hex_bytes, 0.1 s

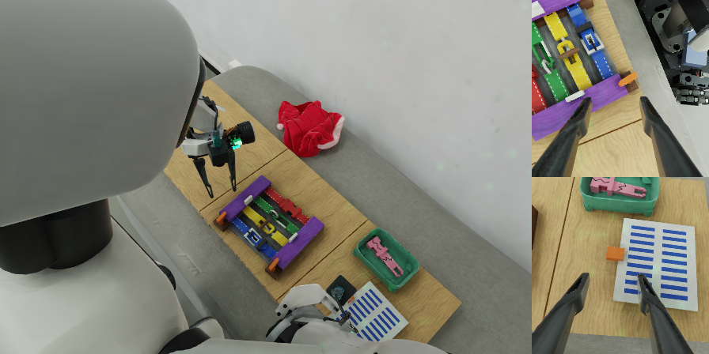R 117 642 169, 56 64 53, 69 0 -72, 41. L -84 625 382, 19 77 -61, -94 -4 -34, 41. Camera 755, 0 84 55, 100 0 0

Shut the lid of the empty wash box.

done
